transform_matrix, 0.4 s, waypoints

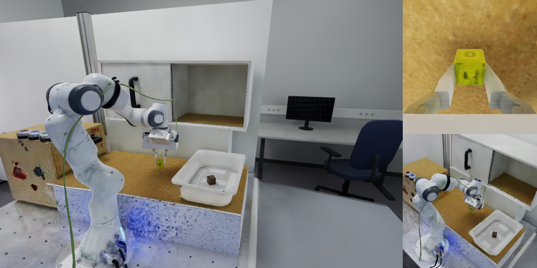R 363 -90 55, -14 -2 -99, 17 -99 0, 36. Camera -616 -633 561, 92 28 -29, 29 -96 0
matrix: 0.975 0.166 -0.145 0.363 0.164 -0.986 -0.022 -0.090 -0.147 -0.003 -0.989 0.055; gripper: 0.036

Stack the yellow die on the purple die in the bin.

matrix: 0.938 0.318 -0.135 0.342 0.314 -0.948 -0.046 -0.227 -0.143 0.001 -0.990 0.152; gripper: 0.000
